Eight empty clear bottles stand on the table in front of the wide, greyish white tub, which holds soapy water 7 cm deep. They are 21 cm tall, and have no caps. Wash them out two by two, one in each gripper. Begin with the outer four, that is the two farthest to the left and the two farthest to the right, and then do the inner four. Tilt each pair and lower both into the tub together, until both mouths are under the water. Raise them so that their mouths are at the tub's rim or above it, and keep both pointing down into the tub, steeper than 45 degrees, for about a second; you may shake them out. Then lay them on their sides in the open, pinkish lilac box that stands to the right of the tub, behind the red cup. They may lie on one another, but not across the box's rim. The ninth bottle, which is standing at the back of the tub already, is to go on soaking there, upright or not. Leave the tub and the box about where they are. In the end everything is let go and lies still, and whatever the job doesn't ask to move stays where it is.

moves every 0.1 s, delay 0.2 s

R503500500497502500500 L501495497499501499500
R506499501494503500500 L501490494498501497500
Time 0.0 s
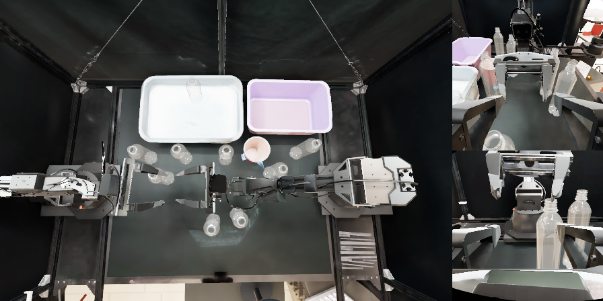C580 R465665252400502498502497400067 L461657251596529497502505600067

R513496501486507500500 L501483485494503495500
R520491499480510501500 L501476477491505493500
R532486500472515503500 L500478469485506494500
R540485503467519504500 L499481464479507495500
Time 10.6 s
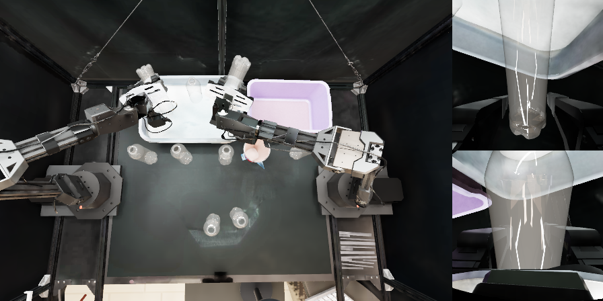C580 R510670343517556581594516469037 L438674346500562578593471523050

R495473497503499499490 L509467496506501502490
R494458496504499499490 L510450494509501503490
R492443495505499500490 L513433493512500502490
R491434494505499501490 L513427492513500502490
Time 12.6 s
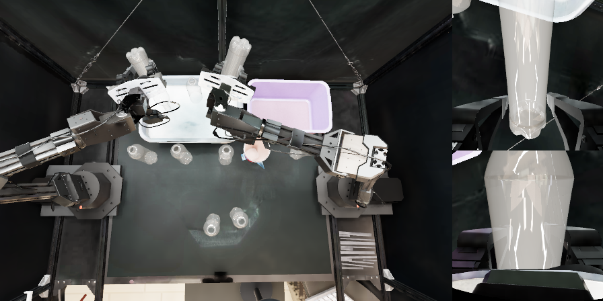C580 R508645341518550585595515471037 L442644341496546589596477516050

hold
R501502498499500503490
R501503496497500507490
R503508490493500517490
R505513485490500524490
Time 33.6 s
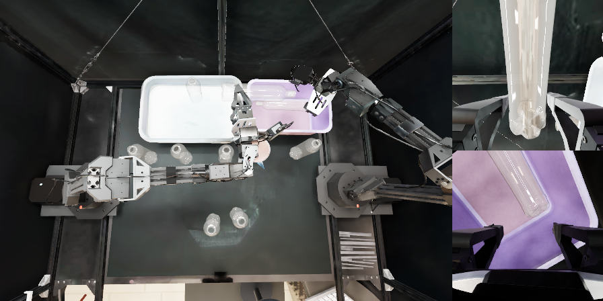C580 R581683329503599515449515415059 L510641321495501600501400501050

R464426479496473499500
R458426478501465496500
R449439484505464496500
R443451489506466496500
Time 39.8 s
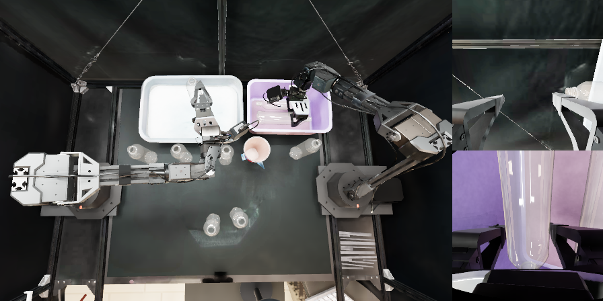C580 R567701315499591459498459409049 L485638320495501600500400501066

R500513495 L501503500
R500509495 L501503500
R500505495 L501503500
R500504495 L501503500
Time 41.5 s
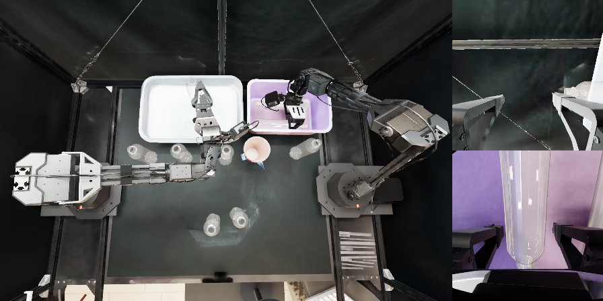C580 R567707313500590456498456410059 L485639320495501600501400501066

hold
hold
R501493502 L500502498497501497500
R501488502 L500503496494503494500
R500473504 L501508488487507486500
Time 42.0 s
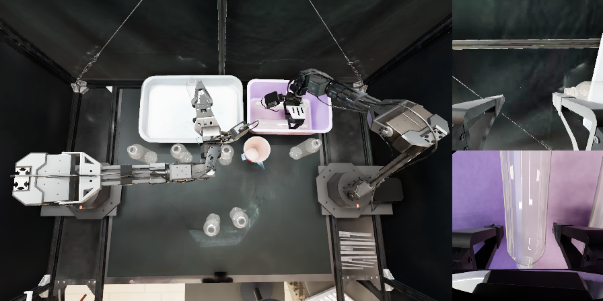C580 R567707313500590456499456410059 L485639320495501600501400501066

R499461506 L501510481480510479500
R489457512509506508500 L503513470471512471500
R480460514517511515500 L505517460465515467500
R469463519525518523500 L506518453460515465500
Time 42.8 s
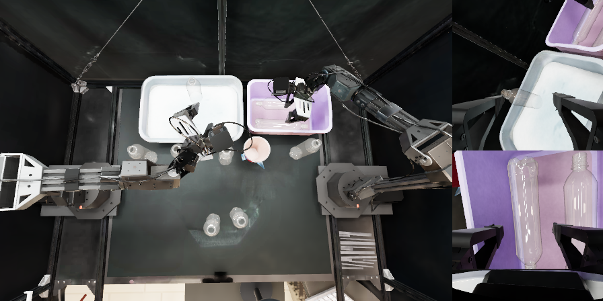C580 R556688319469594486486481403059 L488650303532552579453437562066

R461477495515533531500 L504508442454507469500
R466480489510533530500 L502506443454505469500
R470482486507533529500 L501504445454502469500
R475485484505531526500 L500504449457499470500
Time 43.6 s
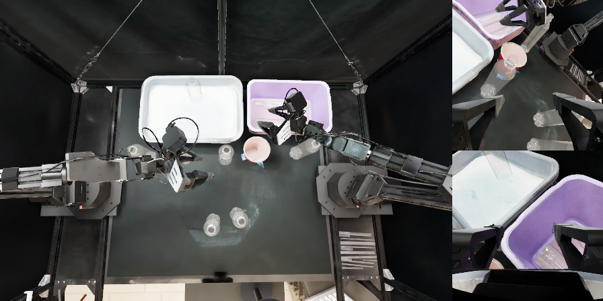C580 R533673311433553552430477433059 L490656266584553511455557569066

R501498486502519507500 L491515489496488489500
R503500485502519506500 L487522495500482492500
R512503482503525506500 L479534502506476497500
R515503471506529505500 L472544505513472502500
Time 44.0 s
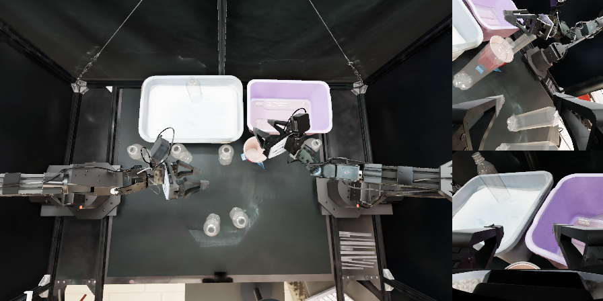C580 R532669304443542571418465454059 L488659259593534515463577553066

R524508462509531502500 L461551511521468511500
R535513461510534500500 L453552515527465517500
R544522460512535495500 L444552518530463523500
R548529459513535491500 L439549519530461527500
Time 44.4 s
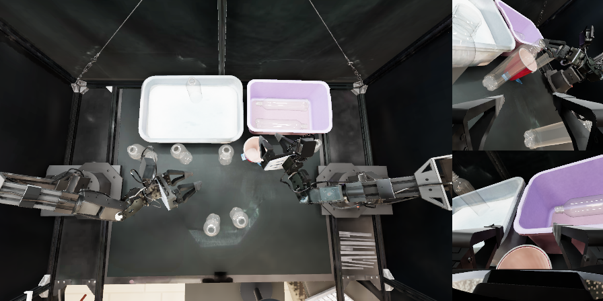C580 R540673294469535588409462483059 L480672260581532549445569547066

R546536465512532485500 L435542517528460528500
R543542471510528480500 L432539513527459529500
R536542481508524479500 L434533510523461527500
R531540487507520479500 L438527507520463525500
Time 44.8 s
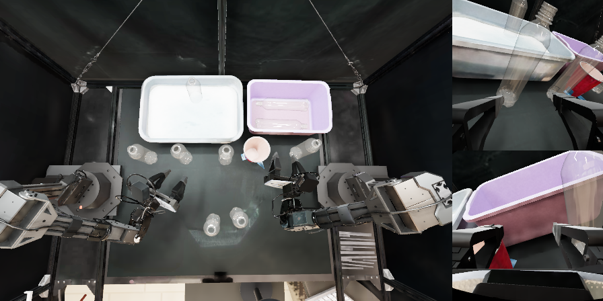C580 R556684280510524596405473517059 L460689266539529587411535529066

R523532492506516482500 L447520504516469520500
R519525496505514485500 L455515502513474517500
R513517498504510490500 L467508503509482513500
R508511500503507493500 L475504503507487510500
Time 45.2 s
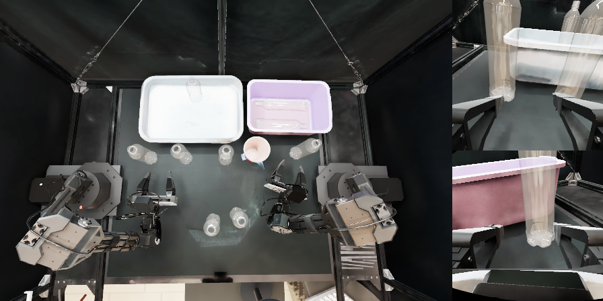C580 R566696275533514593407492535059 L444699267499517599401511498066

R504505500502503496500 L484500502505493508500
R501501501502501497500 L490499501503496506500
L492497502502498505500
L493497502502498504500
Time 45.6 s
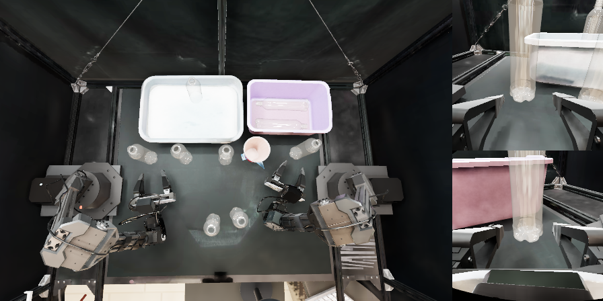C580 R569700275543508590410499543059 L436702267482509598402503482066

L493496502502498505500
L493496502502498505500
L495497502502499504500
L496498502
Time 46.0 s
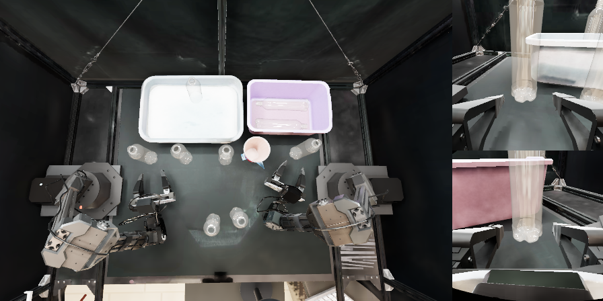C580 R570700275543506590410500543059 L436702267481508598402502481066

L497499501
L498499501
hold
hold
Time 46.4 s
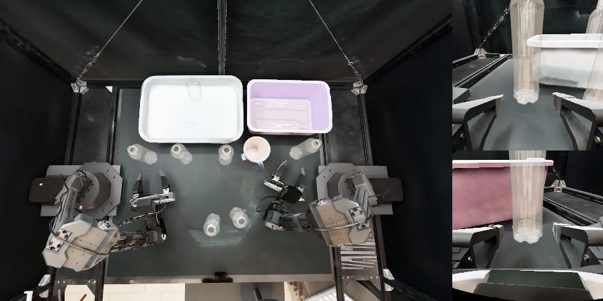C580 R569700275543506590410500543059 L435702267480507598402500480066

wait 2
R502500503500500500508 L500500503
R503501506500501500508 L499501506
R507501514500500500505 L497501515
R511501521 L496502522
R515501526 L495502528
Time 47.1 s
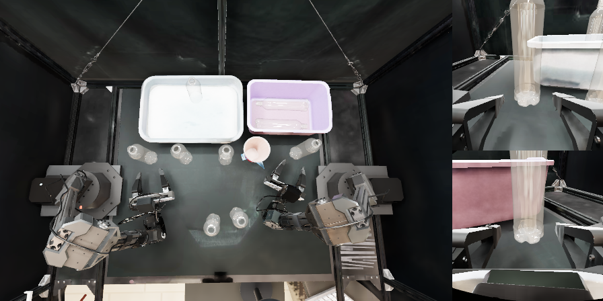C580 R569701276543506590410500543066 L434701269480506598402499480066

R516501528 L495502530
R514500525 L496501526
R511499521 L497501521
R508498514 L499500514499500497500
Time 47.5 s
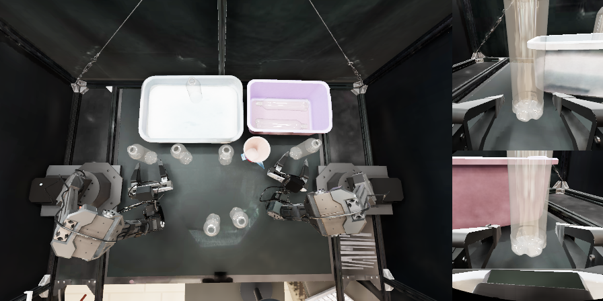C580 R574702284544505590410501544066 L432702278479505598402497479066

R506498509 L500500509499500497500
R504498505 L501499504
R503498503 L501500501
R503498501
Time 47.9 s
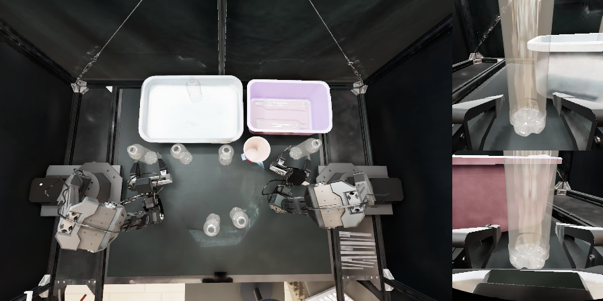C580 R576702289544505590410501544066 L431703283479505598402498479066

R503498501
R503498500
R503498500
R502499500
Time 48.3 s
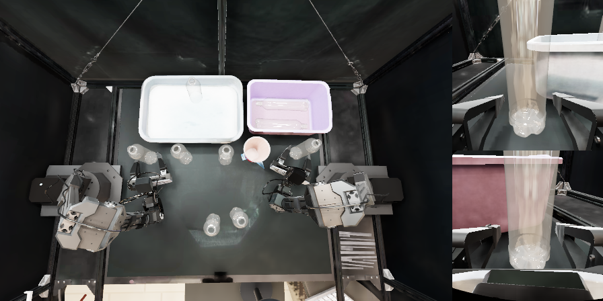C580 R576702290543505590410501543066 L431703284479506598402498479066

hold
hold
hold
hold
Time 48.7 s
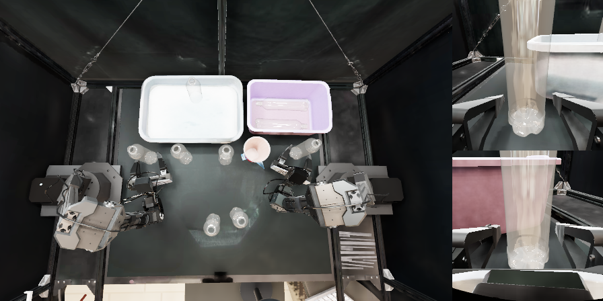C580 R576701290543505590410500544066 L431703284479506598402499479066

hold
R500500500500500500460 L500500500500501500460
R500500500500500500460 L500499500500500500460
R499500500500500501471 L500499500500500500472
R500500500500500500475 L500500500500500500475
R500500500500500500475 L500500500500500500475
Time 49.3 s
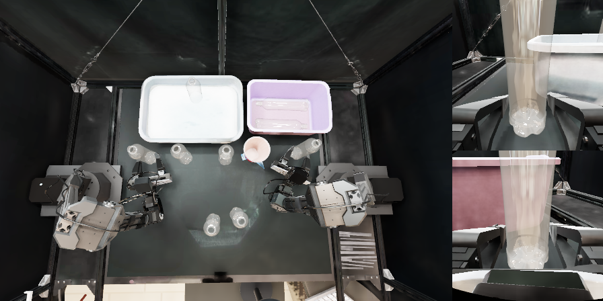C580 R577701290544505590410500544050 L431702284480506598402500480051

R500500500500500500476 L500500500500500500475
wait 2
R500493500 L500494500
R500487500 L500488500
R498471500499499499490 L499472500500501502490
R496459500499497499490 L498459499499501504490
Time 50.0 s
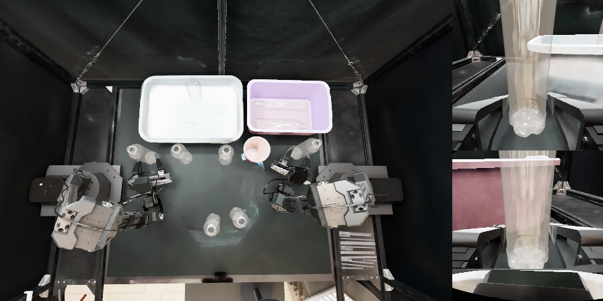C580 R576700290544506590410499544050 L431701284480507598402500479051

R479450500497483498490 L494452499497504517490
R462448500494470496490 L490451499495508530490
R445449502493458494490 L490453505496513538490
R437451503493452494490 L493455512497515541490
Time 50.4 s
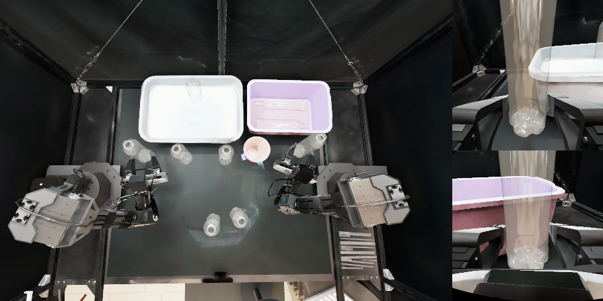C580 R573686290534509594406503534050 L429688284481508598403486482051

R433457509496450491490 L499460525500519540490
R431460513500449489490 L506463535501522538490
R435469520504452485490 L514470544502526532490
R441475525507456482490 L520476549503528527490
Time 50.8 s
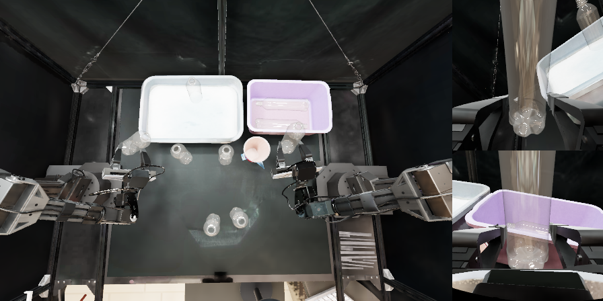C580 R552670292479517596404514477050 L427672289498506600422438502051

R449482526510460478490 L523483546503527521490
R454488526512463476490 L524487541502525518490
R460492527514466472490 L524491534502523517490
R462492530515467470490 L522492531502522517490
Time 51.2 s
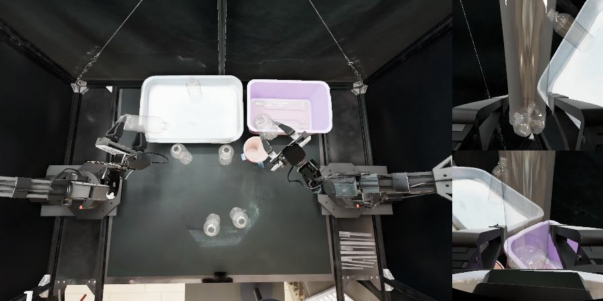C580 R533663300437521575434536435050 L431664306526509596451416521050

R465491532517469466490 L521494529502521521490
R470492535520471463490 L519494530502521523490
R473493537521475460490 L519492531502521527490
R477493540523478457490 L517492533502521532490
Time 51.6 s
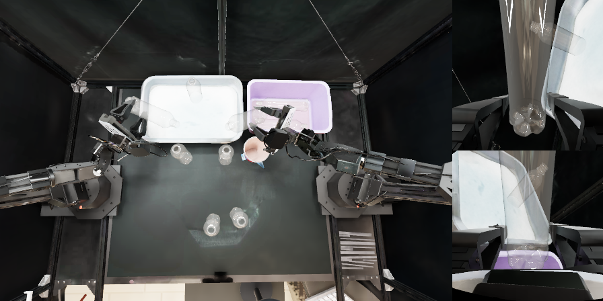C580 R521661309423536552482565427050 L437662317547516587478407529050

R481493542524484455490 L514491533503519536490
R483491543525489454490 L510492534503517539490
R485488543526494454490 L507495533503514542490
R484486540525496454490 L506495530503511539490
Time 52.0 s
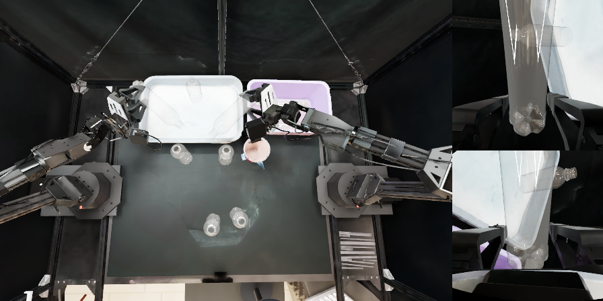C580 R515661321437562546538577449050 L441660327557535575523406526050

R488487527517499471490 L502495525503504529490
R490487525517502471490 L500495527506500534490
R490487529520504464490 L501494530509500541490
R490490528521507459490 L501498529510497543490
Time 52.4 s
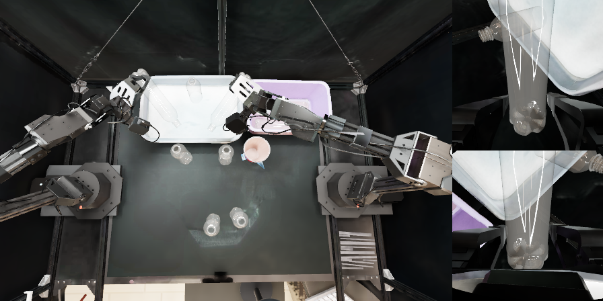C580 R512660332468573560575559469050 L440660335545556569563425520050

R490491525521509461490 L500500527510493539490
R493503519517509471490 L501511521509492528490
R494513513513507479490 L502520516508493519490
R496522508508504490490 L503527510505497509490
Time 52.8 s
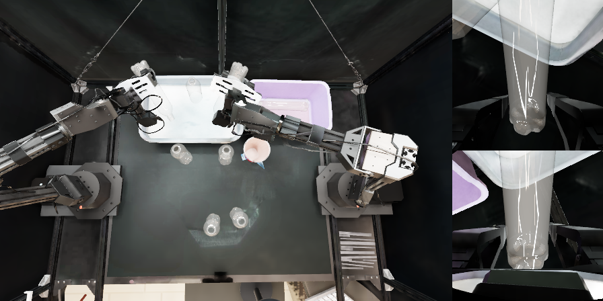C580 R510661340506564577593525472050 L438662343512564576590461519050

R496528504504501498490 L505531506502500503490
R497520502 L505527502
R497516501 L503521502
R498500502 L503505501502500502490
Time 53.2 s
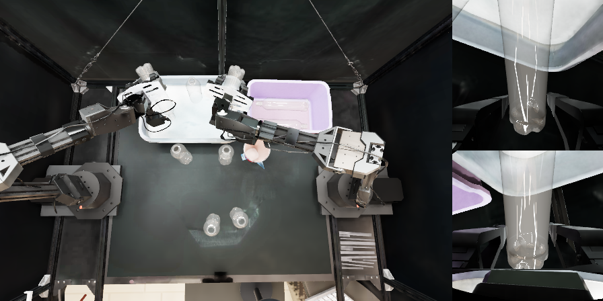C580 R509670343517556581594516469050 L438671346502561579593469521050

R497490502502500499490 L503493501503499502490
R497471501503500499490 L505473497505499504490
R496456500504500499490 L508456495507500504490
R495443498505500500490 L512439493510500503490
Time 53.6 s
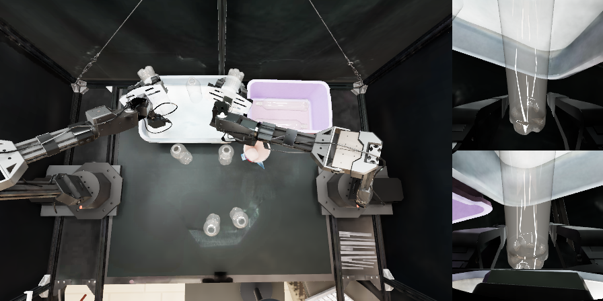C580 R509672342517556581594515470050 L438674345500561580594472521050

R494434497506500501490 L512433493512500503490
R495435497506500502490 L511440493511500503490
R496441498505500502490 L509447495509499502490
R498454499504500503490 L507460498506499501490
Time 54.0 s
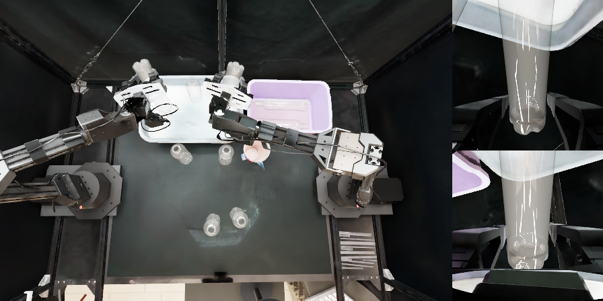C580 R509662342519554582595511470050 L440659343497554584595476518050

R499463499504501503490 L506470499505499500490
R500473500503501503490 L505481500503500499490
R500478500503500503490 L505486501
R499482500502500502490 L506488501
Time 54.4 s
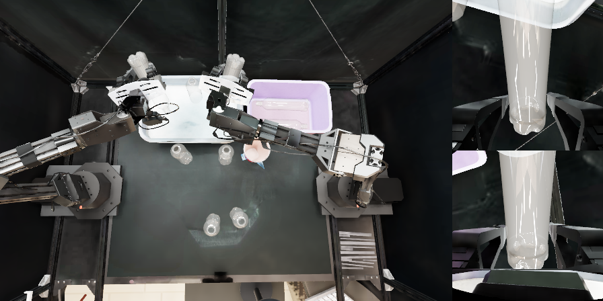C580 R508651341520551584595512470050 L441647341495548588596479517050

R500482500502500502490 L506489501
R499483499502500503490 L506490501
R499484499502500503490 L505490502
R499486500502500503490 L504493501
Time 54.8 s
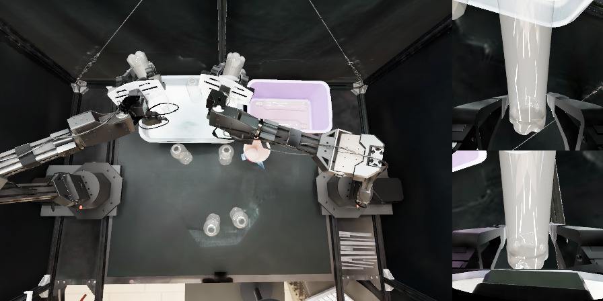C580 R508649341520551584595512470050 L441646341495548588596478517050

R500489500 L502496501
R500494500 L502498501
R501497500
hold
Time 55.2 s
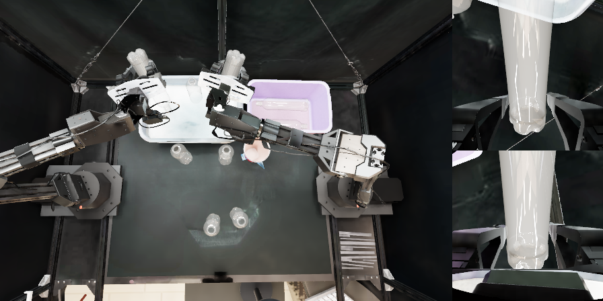C580 R507646341519550585594514470050 L442644341496547588596477517050

hold
hold
hold
hold
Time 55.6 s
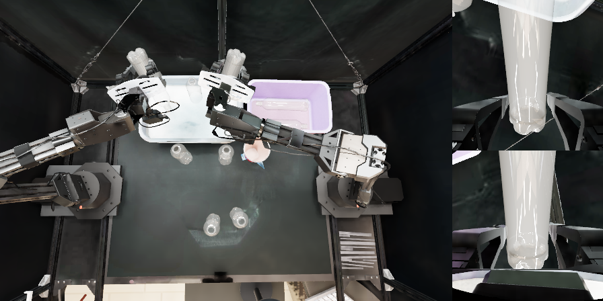C580 R508645341519550585594515470050 L442644341496546588596477517050

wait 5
R507504500498502502490 L503500498501499499490
R512506499496503504490 L507500496501498497490
R529513498490509511490 L516497492502495492490
R545520498485514515490 L524496488503492488490
R563527497479521521490 L535495483505489483490
R574533495475525524490 L544494479507488478490
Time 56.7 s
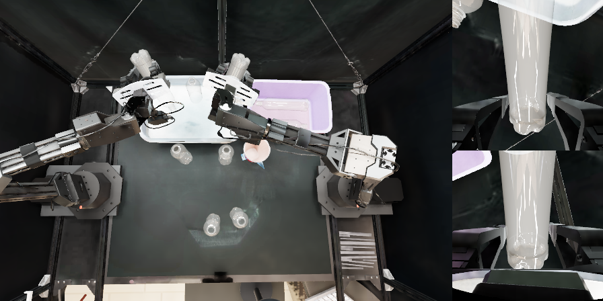C580 R513648339519557580591520464050 L446644339495545589594471520050

R577537490473528526490 L549493478510486474490
R577539486473530525490 L552493479512485472490
R574541482473532524490 L553493481514485469490
R571541479473533523490 L553493483515486468490
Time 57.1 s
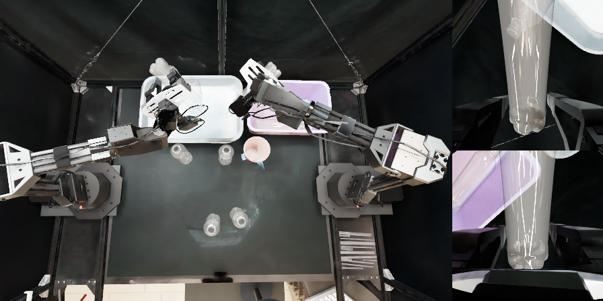C580 R537658337518582554569529434050 L462643333492538592578445530050

R567545478474534519490 L554492483516488467490
R562548477475534517490 L554492484518490466490
R548555479480531511490 L554493485518493467490
R535559482483528507490 L553493486517496470490
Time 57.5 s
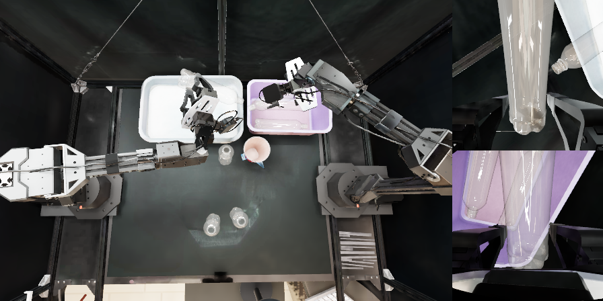C580 R563670331510597522531518407050 L482642327489525596546415527050

R518557487488519503490 L547493489514499475490
R510553491492512501490 L542493490513501480490
R504548494494506500490 L532492493510502484490
R502542496495503500490 L526491495508503487490
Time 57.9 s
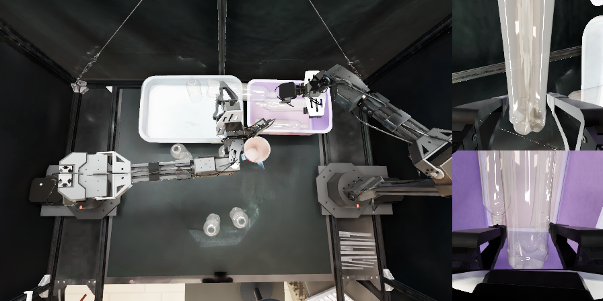C580 R575686326505600505503505400050 L500643322490510599516402511050

R501534498496503500490 L517490497506502490490
R502529498497503499490 L511490498504502493490
R502521497497503499490 L504490499503501494490
R502515497496502499490 L501490499502500495490
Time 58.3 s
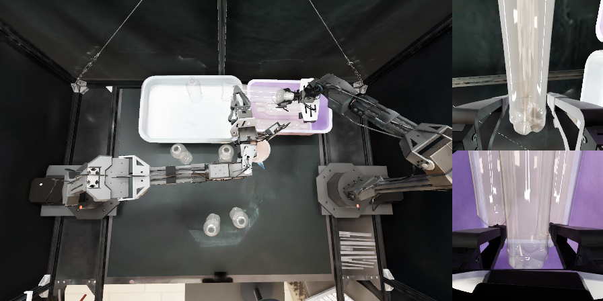C580 R575697325505600503501503400050 L509644321494502600506400503050

R502511497496502499490 L499489499501500496490
R502511497496502499490 L498489499501500496490
R502510498497502500490 L498489499501500496490
R502510498497502500490 L498489499501500496490
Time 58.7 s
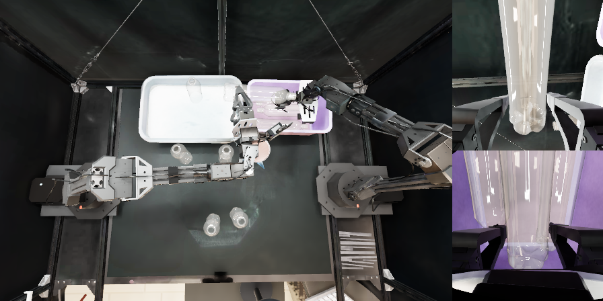C580 R575699326505600503500503400050 L511644321494501600504400501050

R502508498497502500490 L498490499501500497490
R502505499 L498491499
R501503499 L498491499
L498493500
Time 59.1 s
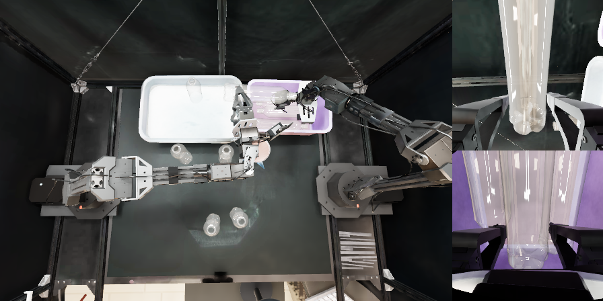C580 R575701325505600501499501400050 L511644321494501600503400501050

L498494500
L498495500
L499497500
hold
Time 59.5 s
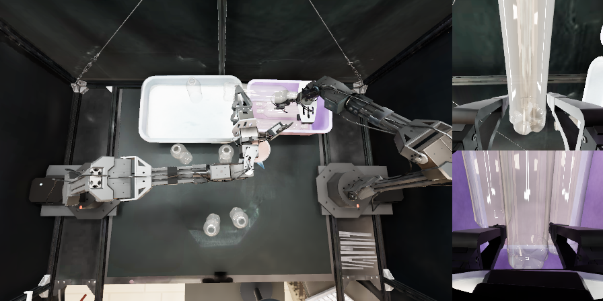C580 R575701325505600500498500400050 L510642321494500600502400500050

hold
hold
R499499500501500500514
R500500500500500500510
